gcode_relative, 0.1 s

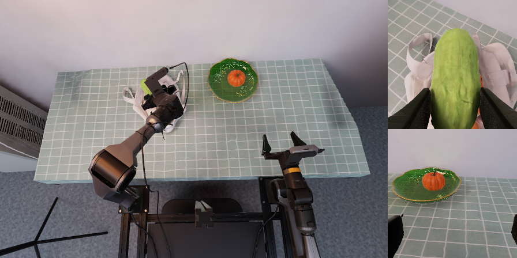R 182 -287 179, 97 4 -24, 5 -100 3, 98. L 387 182 187, 58 41 -71, 55 -83 -3, 42. Camera -11 36 941, 30 -1 -95, -6 -100 -1

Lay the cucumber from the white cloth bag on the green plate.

T2 G91 G1 X0.7 Y-1.4 Z-0.4 A0.0 B0.0 C-0.1 S0.0
